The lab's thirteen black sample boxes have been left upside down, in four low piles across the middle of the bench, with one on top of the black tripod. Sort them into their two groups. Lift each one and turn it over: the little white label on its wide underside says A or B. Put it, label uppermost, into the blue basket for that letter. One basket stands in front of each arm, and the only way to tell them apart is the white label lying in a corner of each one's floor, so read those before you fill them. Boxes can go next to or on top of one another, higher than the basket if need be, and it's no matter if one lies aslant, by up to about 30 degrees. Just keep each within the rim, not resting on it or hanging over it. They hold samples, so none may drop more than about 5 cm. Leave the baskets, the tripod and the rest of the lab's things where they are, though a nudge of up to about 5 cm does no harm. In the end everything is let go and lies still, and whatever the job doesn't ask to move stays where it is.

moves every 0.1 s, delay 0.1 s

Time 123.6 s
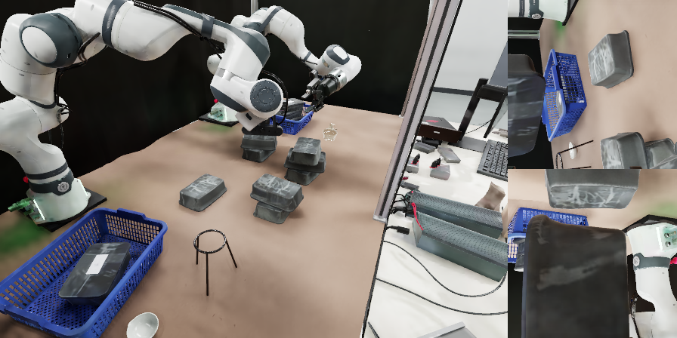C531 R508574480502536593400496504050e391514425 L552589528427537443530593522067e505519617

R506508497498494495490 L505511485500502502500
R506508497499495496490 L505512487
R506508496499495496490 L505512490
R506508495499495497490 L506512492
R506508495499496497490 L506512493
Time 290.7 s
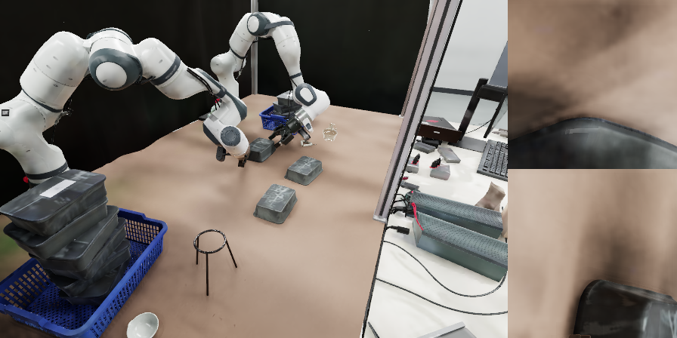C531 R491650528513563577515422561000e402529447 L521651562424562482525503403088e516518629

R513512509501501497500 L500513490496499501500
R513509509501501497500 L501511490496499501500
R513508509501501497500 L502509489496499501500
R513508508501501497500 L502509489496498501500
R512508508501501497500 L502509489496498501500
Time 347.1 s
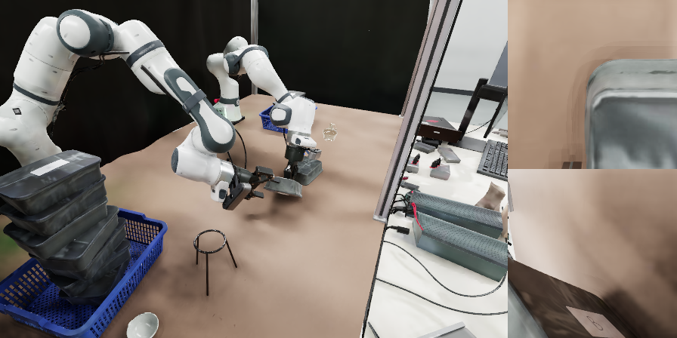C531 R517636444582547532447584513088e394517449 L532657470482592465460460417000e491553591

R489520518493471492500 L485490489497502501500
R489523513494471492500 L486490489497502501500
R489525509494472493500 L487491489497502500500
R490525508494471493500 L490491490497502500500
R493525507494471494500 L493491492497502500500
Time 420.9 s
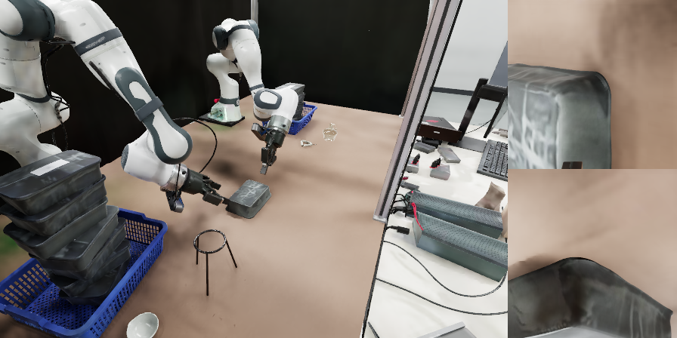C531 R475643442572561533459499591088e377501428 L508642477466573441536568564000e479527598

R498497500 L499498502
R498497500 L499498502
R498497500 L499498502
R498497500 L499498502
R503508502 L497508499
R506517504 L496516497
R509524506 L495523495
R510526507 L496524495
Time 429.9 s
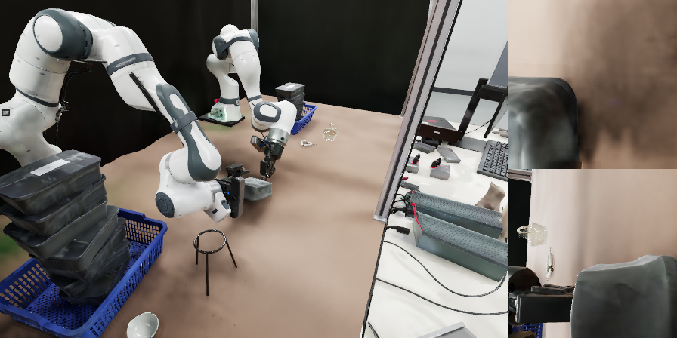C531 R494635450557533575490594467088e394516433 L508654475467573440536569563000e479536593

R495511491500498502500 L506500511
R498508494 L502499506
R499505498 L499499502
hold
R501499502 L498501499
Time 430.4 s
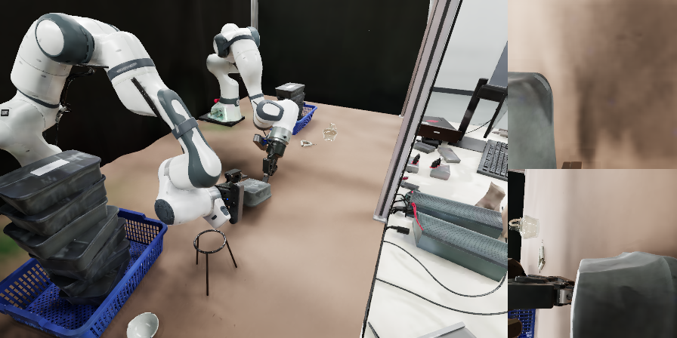C531 R492639447555534576489594466088e396518432 L509654478466573440535568564000e480534594

R500497502 L499502499
R500497502 L499502499
R499498502 L499502499
R499498502 L500502499
R499498502 L501502499
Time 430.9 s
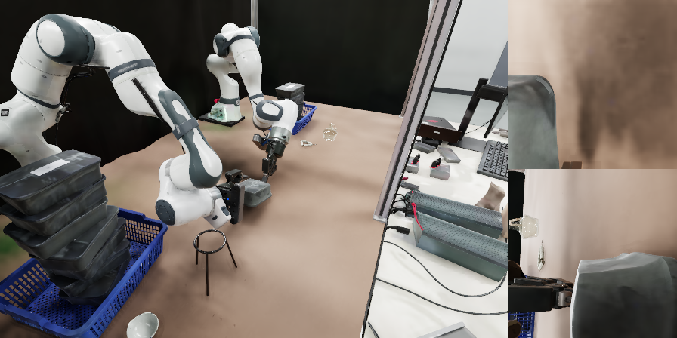C531 R493638447555534577489594466088e396519432 L509654478466573440536568564000e480534594

R499498502 L501502499
R499498501 L502502499
R499498500 L502502499
R499498499 L502502499
R499498499 L502502499
R501497502497502502480 L501502498
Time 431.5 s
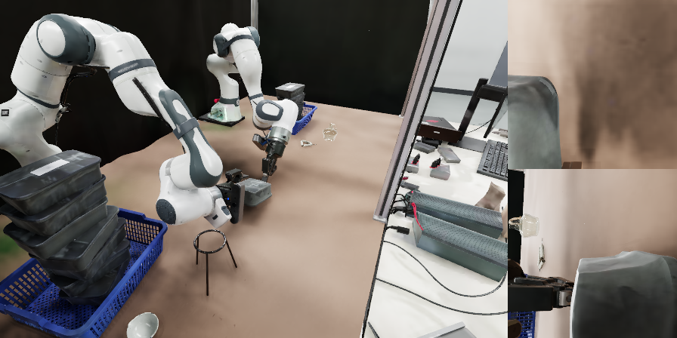C531 R493638448554534577489594467088e395518433 L509654478466573440536568564000e480534594

R503495505495503504480 L500502496
R504494508493504505481 L499502495
R504492510492504506500 L499502493
R502493510492504506500 L498502492
R500494508493504505500 L499502491
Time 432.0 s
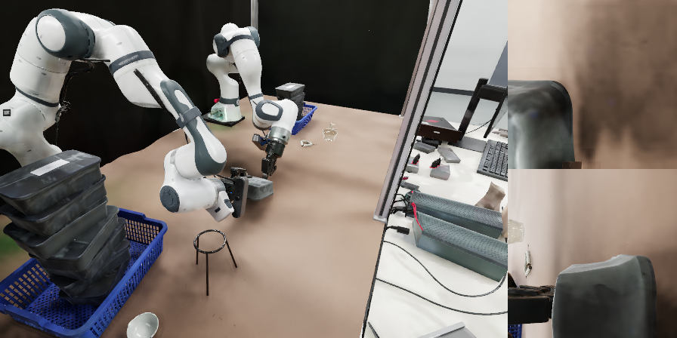C531 R496636451555544571481590459068e393515436 L508654478466573441536569563000e480534594

R497496505494503504500 L500503491
R497497504495503504500 L500503491
R497498503495504505500 L500503491
R497498503495503505500 L500503491
R496498503496502503500 L500503491
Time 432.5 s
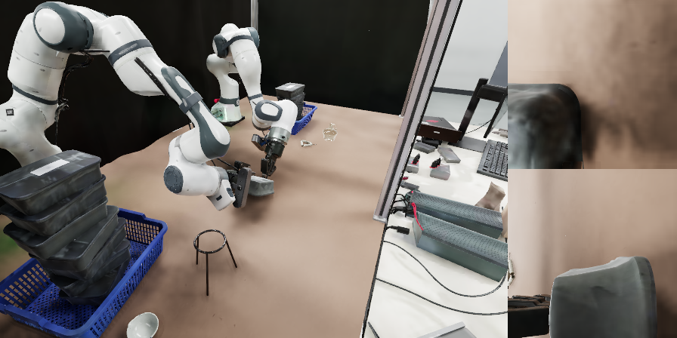C531 R497635453555550567476586455068e390512439 L508654477466573440536569563000e479534594

R495498502498501502500 L500503492
R494500500 L501503493
R493501498 L501503494
R493502498 L501502494
R494501498 L501502495
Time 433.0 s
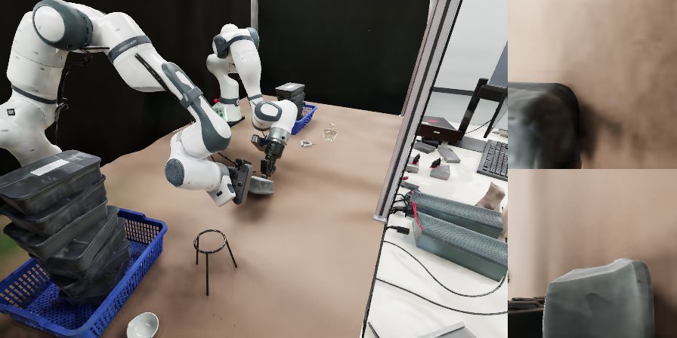C531 R497635453555552566474585454068e389511440 L507654475466573440536568563000e479535593

R495500499 L500502496
R497499500 L500502498
R498499501
hold
hold
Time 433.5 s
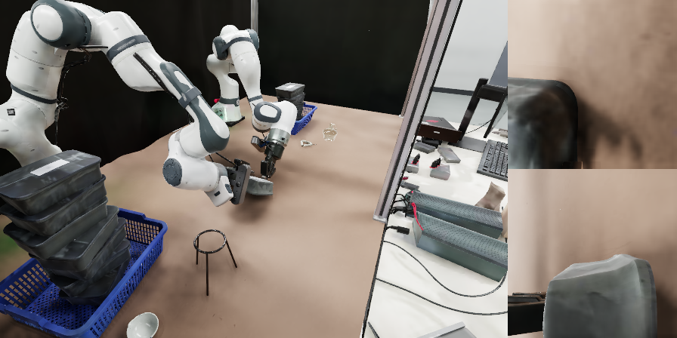C531 R496635453555552565474585454068e389511440 L507655474467573441536568564000e479536593

hold
hold
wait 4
R501501500500500500460
R501501500500500500460
R501501500500500500460
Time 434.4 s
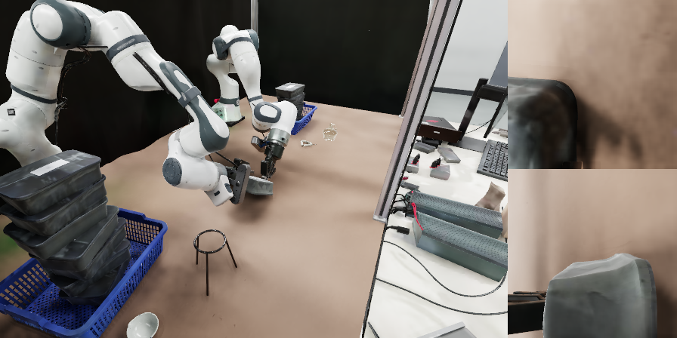C531 R496635453555552565474585454051e389510440 L507655475467573441536568564000e479536593

R501501500500500500460
R501501500500500500460
R501501500500500500460
R501501500500500500460
hold
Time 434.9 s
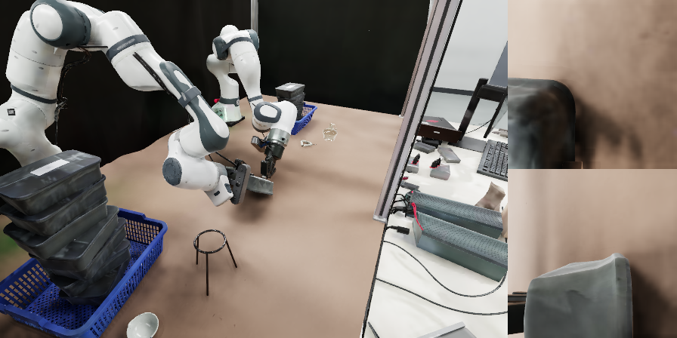C531 R496635453555553565474585454048e387509440 L508655475467573441536568564000e479535594

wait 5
R501479501 L505488510
R501458501 L510477519
R501443501502502501490 L512470524
R500434501503504502490 L510468528
R496434502504505503490 L507469529
R492453502503504502490 L502478523500502502500
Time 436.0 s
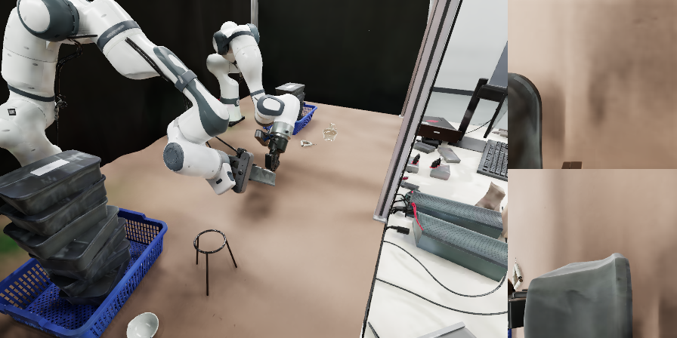C531 R498618453555553565470585456048e381504440 L514646480469574440535568565000e480529597

R491461506507507506490 L500476520500503502500
R493465509511510510490 L499473518500503502500
R495471512514512513490 L500467518499502502500
R497473514515514514490 L501462519
R498476515516514514490 L501461522498500502500
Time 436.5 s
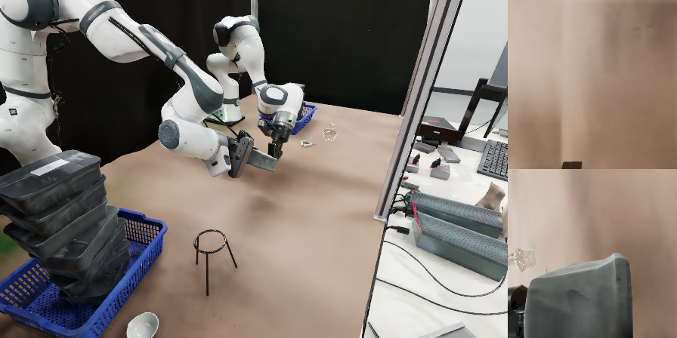C531 R498608456556551565456585472048e374499440 L516637485468573440536568564000e480521602

R499478516516515514490 L501460524498499503500
R500478516517515514490 L500463527497499503500
R501477516518516514490 L499464529496498504500
R502476515518516513490 L499465531495498504500
R503475515519517513490 L499466532494497504500
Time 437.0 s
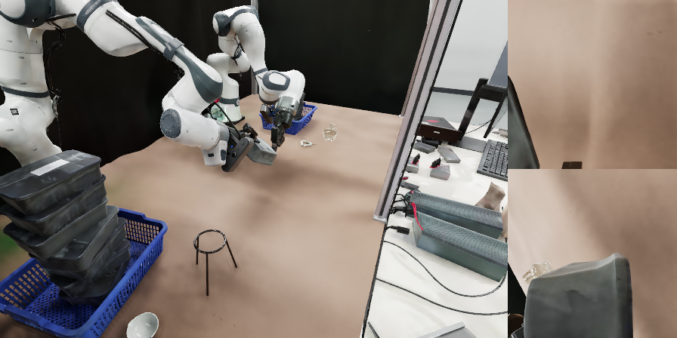C531 R500602463557549566435576500048e371497441 L518623493469571437531571564000e479510612

R503475515519517513490 L499466532491496505500
R503475515519517513490 L499466533489495505500
R503475515519516513490 L499467533488495504500
R503474515519516513490 L500468534488494504500
R504474515519516513490 L500467534488494504500
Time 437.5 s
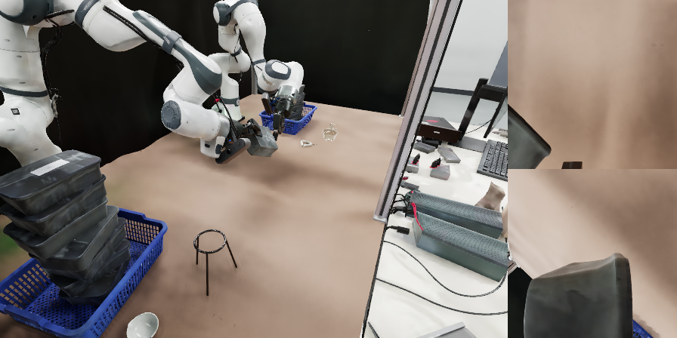C531 R501596468560547565424559528048e368496441 L520613505471563428522577559000e479501624

R504474515519516513490 L500466533487494504500
R505474515520516512490 L500465533487494503500
R506474515520516512490 L501465533486493503500
R506475515520516513490 L501465533486493503500
R507475514520515513490 L502465532486493502500
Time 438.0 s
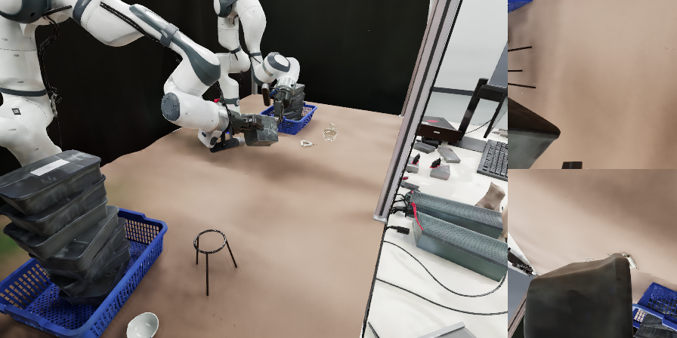C531 R502590474563543565422534552048e366495442 L522604517475553419513585551000e478494637

R506478510515512508490 L501472523489495501500
R507478509514511507490 L501473520489495501500
R507480508513511507490 L502474518490495501500
R507480508513510507490 L503475517490495500500
R506482507510508504490 L503479512491496499500
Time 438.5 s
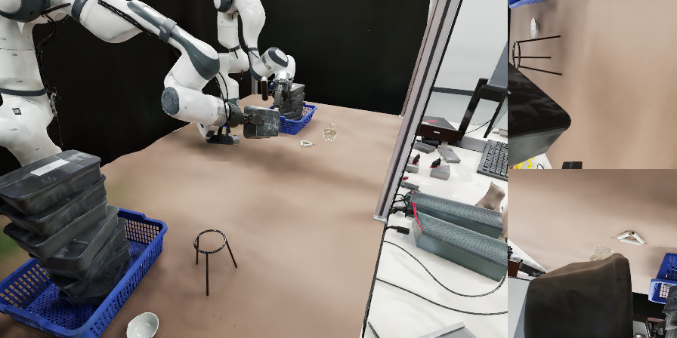C531 R503587477564541564425517564048e365494442 L522598524479547414508588546000e477491646

R506483506509507503490 L503479510491497499500
R506484505508507503490 L503481509492497499500
R506484505508507503490 L504482508492497499500
R506484505508507503490 L504482508492497499500
R506484505507506502490 L504482507492497499500
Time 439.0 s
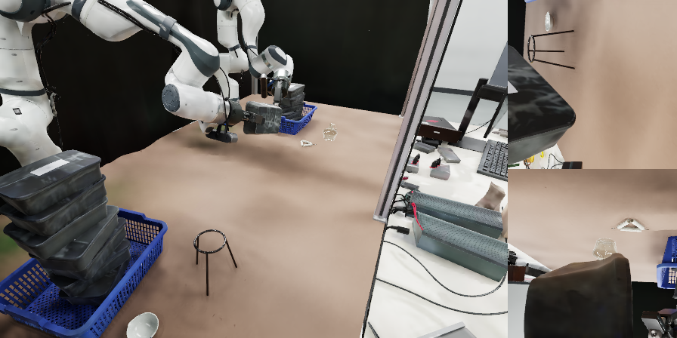C531 R504585479565540564428508569048e364494443 L523595528481543412506590542000e476489651

R505484505507506502490 L504482507493497499500
R505484504507506502490 L504481507493497498500
R505485504506505501490 L504483505493497498500
R505487503505505500490 L504485503494497498500
R505488502504504499490 L504487501494498498500
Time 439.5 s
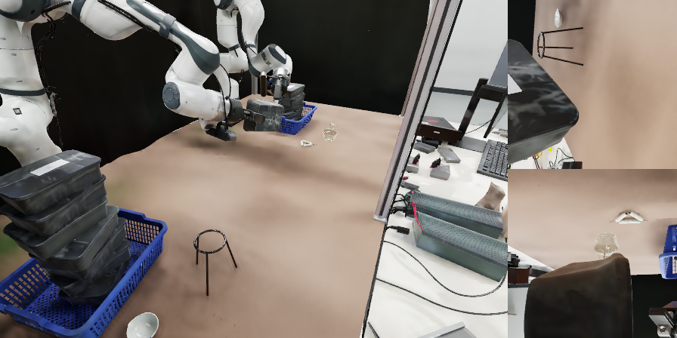C531 R504583480566539564430501571048e364494443 L523593531482540410505592540000e475488655

R504489501503504499490 L504488499495498498500
R504489501502503499490 L505489498495498498500
R504489501502503499490 L505489498495498498500
R503490501502502499490 L504490499496499498500
R502493500 L502493500497499499500
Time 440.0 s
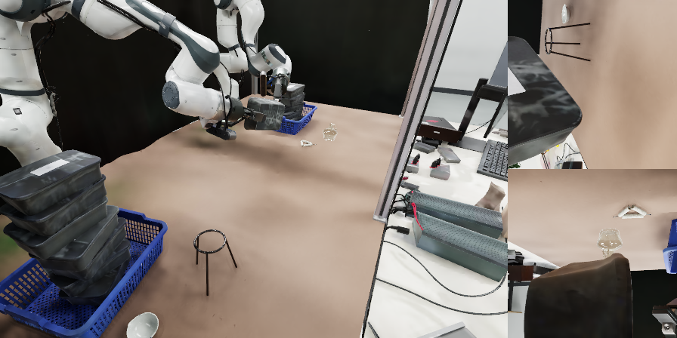C531 R505582481567538563431501573048e364494443 L523591531484538409505593537000e475488656

R501496499 L501496501
hold
hold
hold
hold
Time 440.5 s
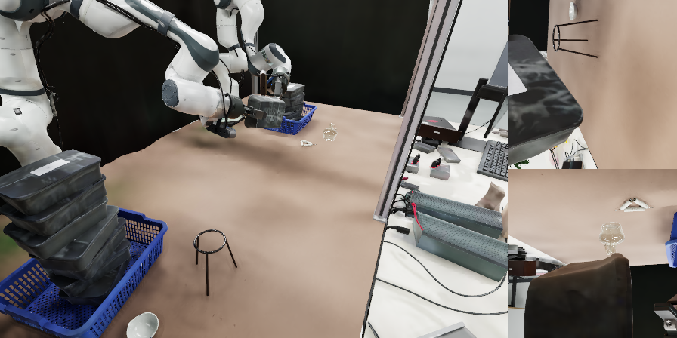C531 R506580481568537563432500573048e363494443 L524590531484536408505593536000e475488657

hold
R500502499507501504490 L501500497499502500540
R500502499514501509490 L501499494497503500540
R501503500519500512490 L503499493496505500540
R500506500521499514490 L505501492496505501540
R500510500521498516490 L506504491497506501540
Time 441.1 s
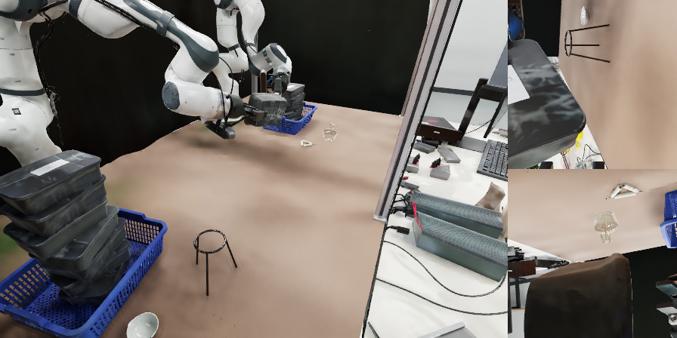C531 R506578480567531568436477573048e364494442 L523586530481529406505596529045e476488656

R500514500520497517490 L506508489498506500540
R500515501519496518490 L506510487498507500537
R501514501519496518490 L507511486499508500524
R502513501518495519490 L507512485499508500511
R503512501518495519490 L507513486499508500500
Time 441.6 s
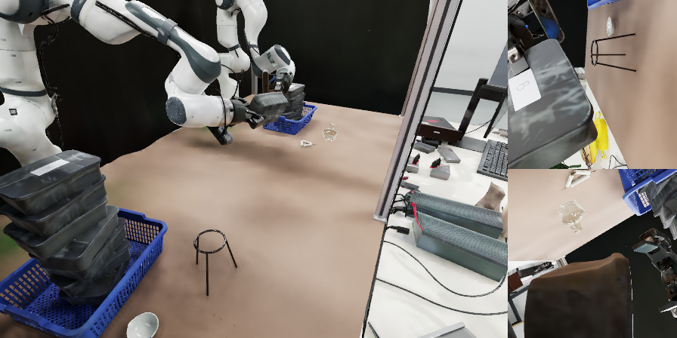C531 R505579480561525575443448563048e368496440 L524584528476521405505598521088e477489653

R504512500517494519490 L507513486499508500500
R504513500517494520490 L506514487500508500500
R504514500516493520490 L506514487500509500500
R503515500516493521490 L505514487500509500500
R503515500516493521490 L505514487500509501500
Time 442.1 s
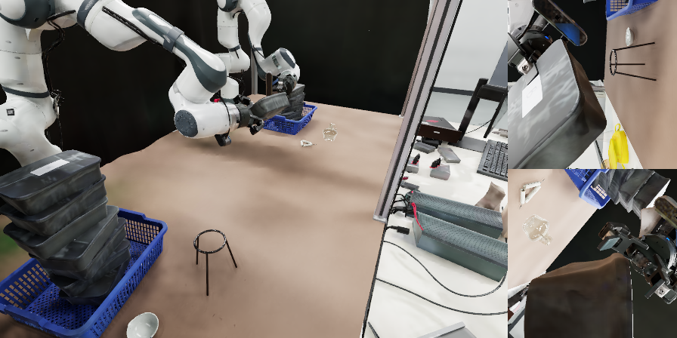C531 R506579479554518583457422545048e373498439 L525582525470514406504599513088e480491647

R502515500515492522490 L504515487500509501500
R502515500515491522490 L504515488500509501500
R501515500514491523490 L504515488500509501500
R501515500514491523490 L503516488500509501500
R501515500513491523490 L503516488500509501500
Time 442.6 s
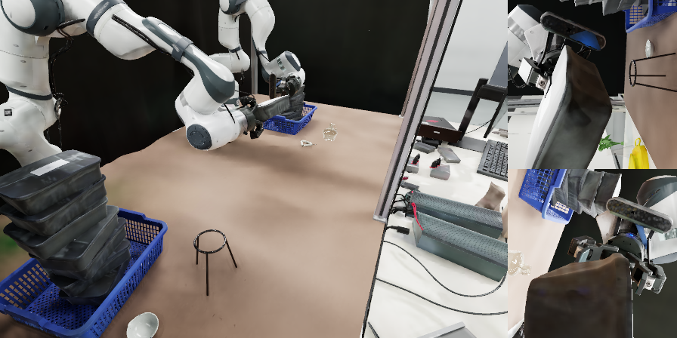C531 R507579479545511588478405523048e380503437 L526580522464507407502600506088e484494641

R500515500513490523490 L499515476498512502500
R500516500512489524490 L495513465496515503500
R499516501508491517490 L489516456497513502500
R499516501503493511490 L485521451500510502500
R497515503500494506490 L487523461503506502500
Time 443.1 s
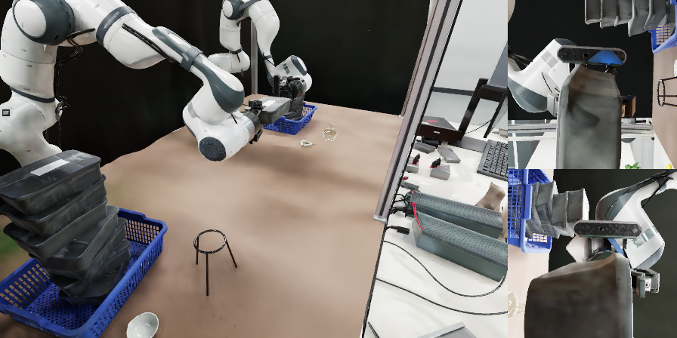C531 R508580478538506592499400507048e385507435 L524578513454498411501600497088e487498632

R495512504499494504490 L486519464503504502500
R494511503499494503490 L487517468504503502500
R494511502499494503490 L488515468504502501500
R497511501499496502490 L491517474505501501500
R499508500 L492518475506501501500
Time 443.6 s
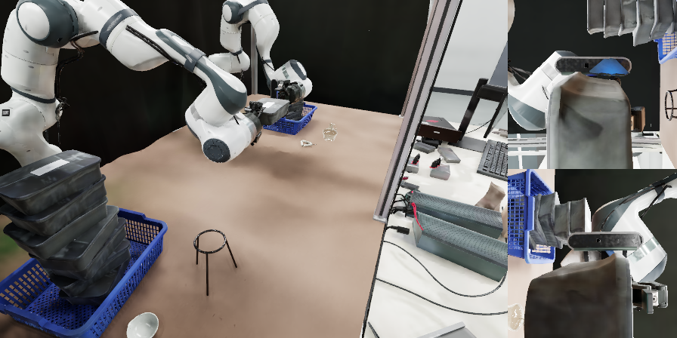C531 R507582479534508594502400507048e387508435 L519578504452496413501600495088e487501627

R500505500 L493519477506501502500
L493519477506501502500
L494520477506501502500
R499498499 L494520478506501502500
R499498500 L493520478505501502500
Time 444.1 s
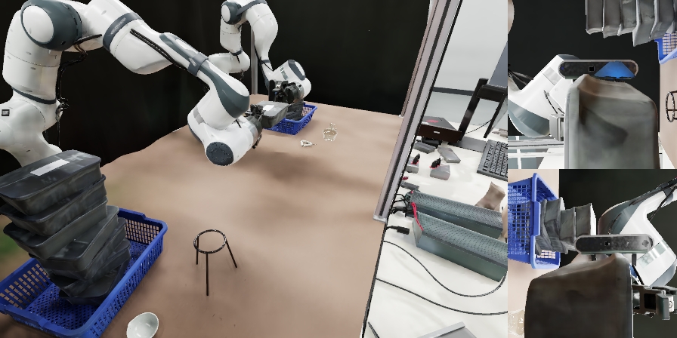C531 R507584479533508594502400508048e388510435 L517578501452497412501600496088e487502625

R499498501 L492519477505501502500
R499498503 L491518477505501502500
R499498504 L491518478505502502500
R499498505 L491517480505502502500
R499498505 L491516481505502502500
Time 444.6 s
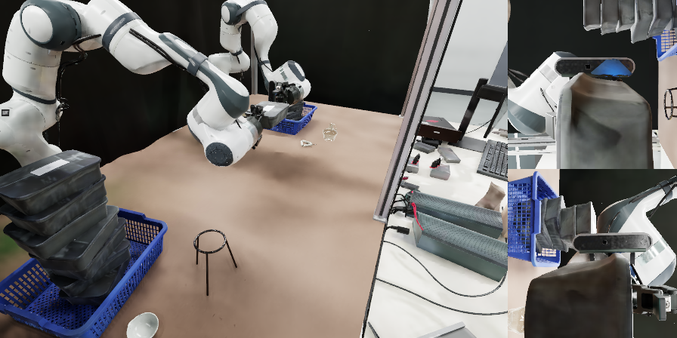C531 R507584478533508594502400508048e388510435 L518579499452497412501600496088e487502624

R499498505 L491516481505502502500
R499498505 L491515481505502502500
R499498505 L491514482504502502500
R499497507 L491512485503502501500
R500497506 L493511488
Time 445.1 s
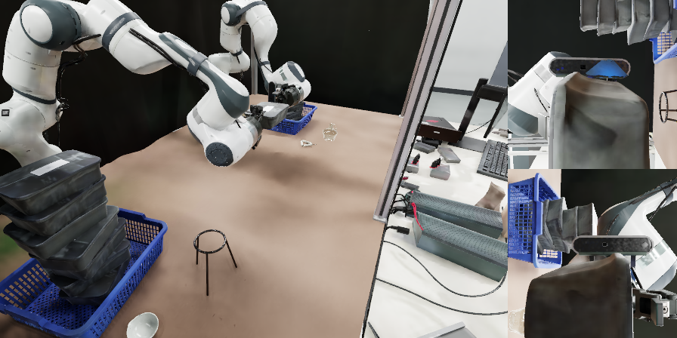C531 R506584481531508595502400508048e388510435 L514582495451499413500600499088e487504622

R502498497 L502508497
R504499489500503500490 L509503504
R503498488501503500490 L509499507
R503499490 L507497507
R502500494 L504497506
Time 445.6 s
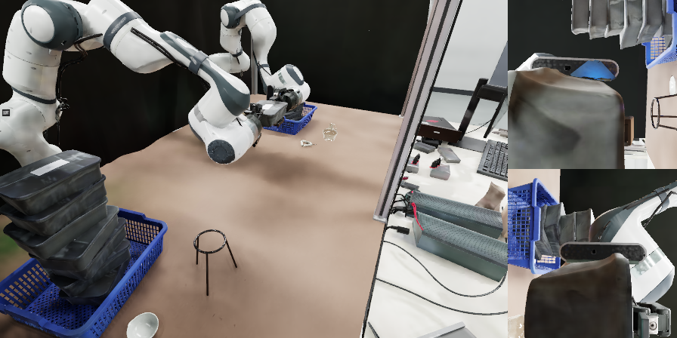C531 R507583479532508594502400508048e388509435 L516584494451500413500600501088e487505620

R500501497 L500497505
R499501500 L497497504
R499502501 L496497504
R498502502 L496497504
R498502502 L496497504
R499501502 L496497504
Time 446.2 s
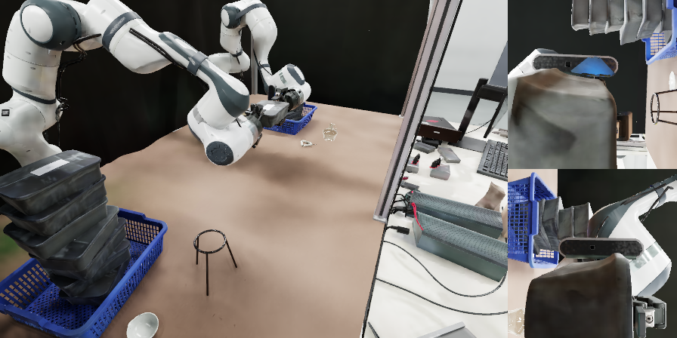C531 R507583479533508594503400507048e388509435 L516584494451500413499600500088e487505620

L497498504
L497499504
L497500503
L498500502
hold
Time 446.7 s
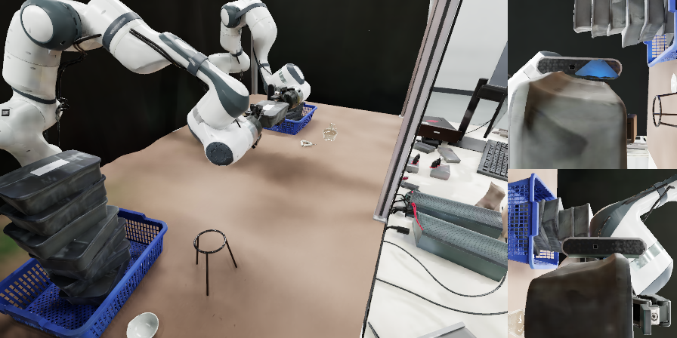C531 R507583479533508594503400507048e388509435 L515583495451500413499600500088e487505621

hold
L500501499500500500460
L500501499500500500460
L500501499500500500460
L500501499500500500460
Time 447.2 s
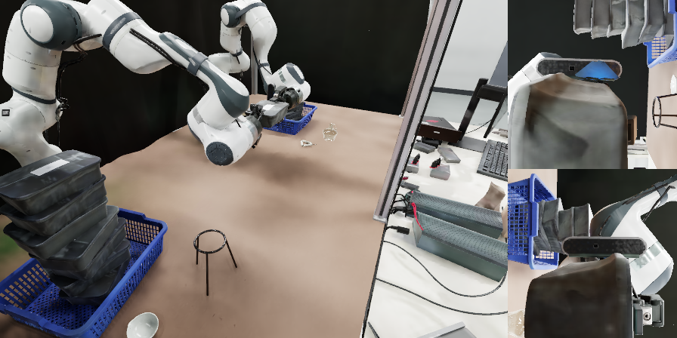C531 R507583479533507594503400507048e388509435 L515583495451500413499600501052e487504621

L500500499500500500460
R499503499 L500499498499500500460
R499503499 L500499498499500500460
R499503499 L500499498499500500460
R499503499 L500499498
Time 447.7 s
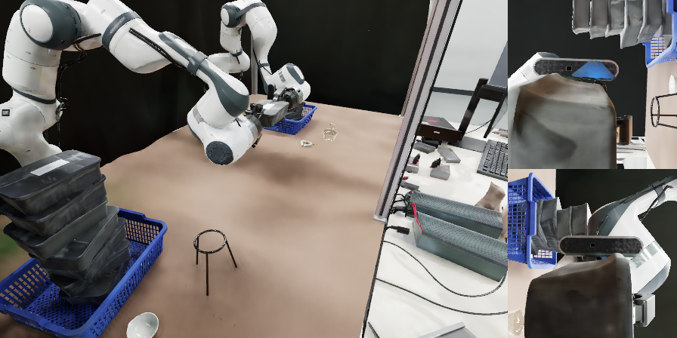C531 R507583479533507594502400507048e388509435 L515584495451500413499600501048e487505621

R499503499 L500499498
R499503499 L500499498
R499503499 L500499498
R499503499 L500499498
R499503499 L500499498
R499503499 L500499498
R499502499 L500499498
R499502499 L500499498
R500502499 L500498498
L501498498
L501498498
L501498498
L501498498
L501498499
L501498499
L501498499
L501498499
R500501501499500500540 L501498500
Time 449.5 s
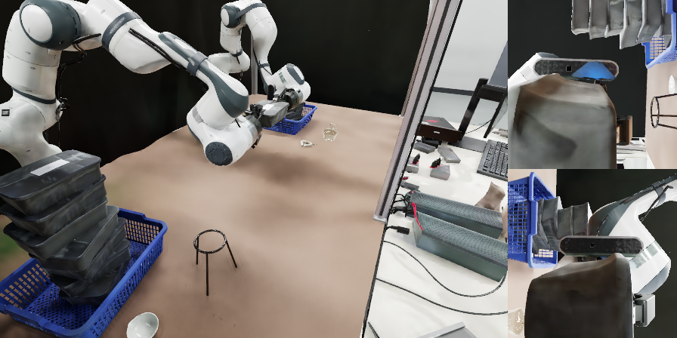C531 R507583479533507594502400507048e388509435 L515584495451500413500600501048e487505621

R500501501499500500540 L501497500
R500501501499500500540 L501497500
R499500502500499500532
R498499503500499500519 L501503501
R499497503501499500506 L502507503503499499490
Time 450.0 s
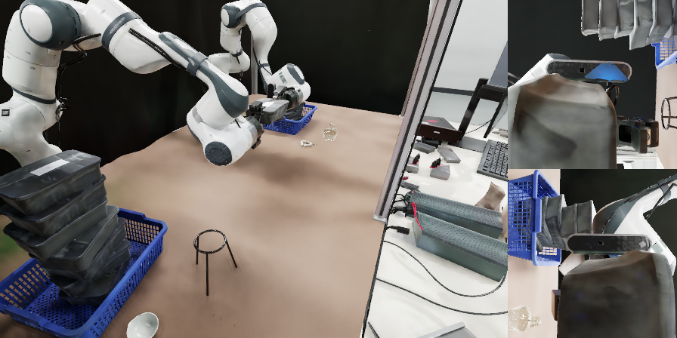C531 R507584478534509594503400508088e388509435 L515581494450497413499600497048e487505621

R499497503 L502509503503499499490
R500496502 L502509503503499499490
R500496501 L501509503503499499490
R500496500 L500507503
R500496500 L499505503
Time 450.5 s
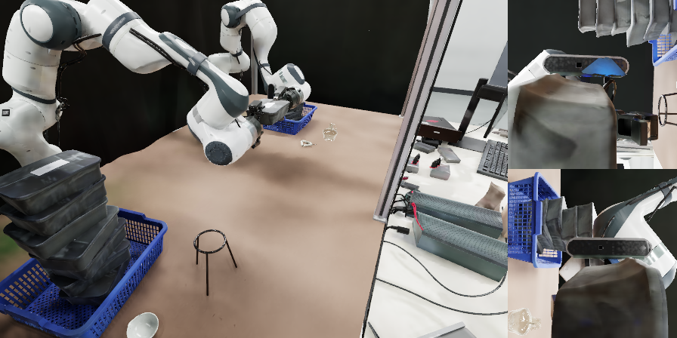C531 R507584479534509594503400508088e388509435 L516583494451499413499600499048e487505621

R500497500 L498502502
R500497499 L497500501
R499497493 L497500501
R497498487 L498499501
R493498474 L502499508
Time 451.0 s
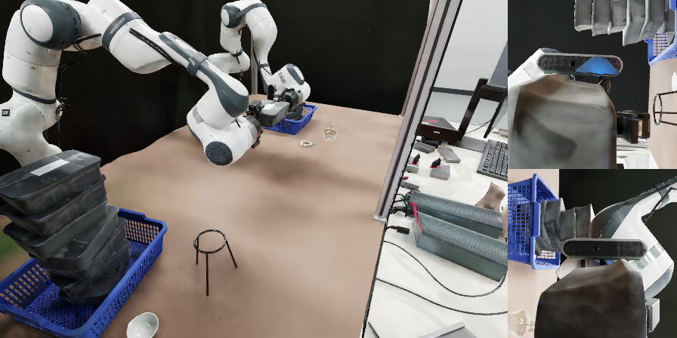C531 R507584479533508594502400507088e387509434 L516583494452499412499600500048e487505621

R488499463 L506499514
R487500466 L510492527
R488500473 L512485539501501499490
R490500484 L511478545
R490500490 L510472549500502500490
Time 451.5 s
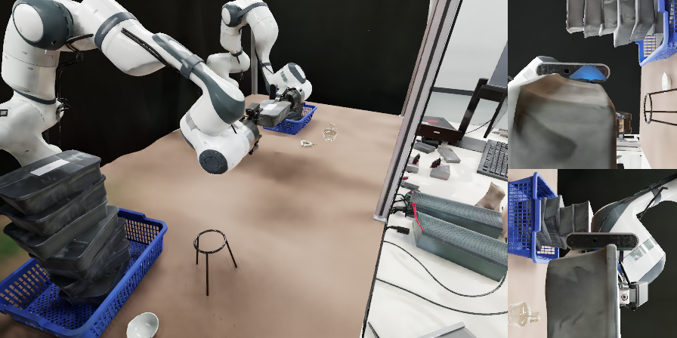C531 R505583467534507594502400507088e387509431 L520583503451503413502600503048e487502626

R490500491 L508471550
R490500490 L507472548501502502490
R490499488 L507473548501502502490
R489499487 L507473548501502502490
R489499487 L507473546501502503490
